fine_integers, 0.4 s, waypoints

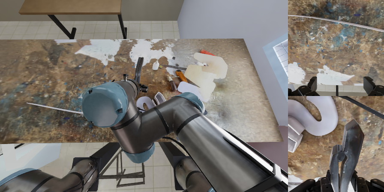R 487 -2 155, 49 -9 -87, 19 98 0, 40. L 373 364 415, 49 -1 -87, -2 100 -2, 88. Camera 318 -43 565, 25 -1 -97, -1 -100 0
48732,-191,15515,2448,26098,-606,4037,37348,36370,41534,-332,26259,-246,8759

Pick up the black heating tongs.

53062,11202,6467,3766,25943,-975,12,37349,36370,41539,-332,26258,-247,8760
